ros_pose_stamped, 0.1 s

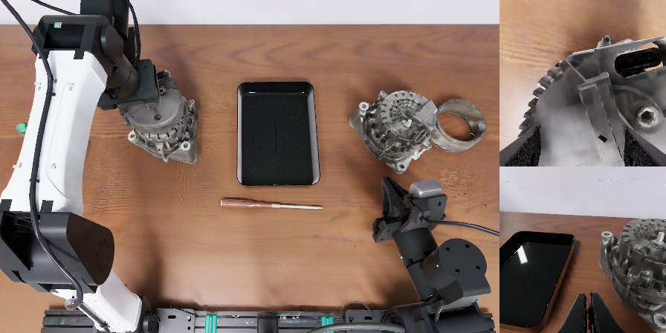R 247 -201 196, 95 20 -22, 21 -98 0, 0. L 412 251 213, 26 6 -96, 19 -98 -1, 54. Camera 64 32 797, 34 1 -94, 1 -100 -1
right_pose: {position: {x: 0.2469, y: -0.2007, z: 0.1964}, orientation: {x: -0.777, y: -0.079, z: -0.621, w: 0.066}}
right_gripper: {position: 0.0000}
left_pose: {position: {x: 0.4119, y: 0.2514, z: 0.2128}, orientation: {x: -0.987, y: -0.092, z: -0.132, w: 0.019}}
left_gripper: {position: 0.0537}

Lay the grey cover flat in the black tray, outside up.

right_pose: {position: {x: 0.2469, y: -0.2007, z: 0.1962}, orientation: {x: -0.777, y: -0.079, z: -0.621, w: 0.066}}
left_pose: {position: {x: 0.4146, y: 0.2495, z: 0.2331}, orientation: {x: -0.986, y: -0.092, z: -0.141, w: 0.014}}
left_gripper: {position: 0.0124}
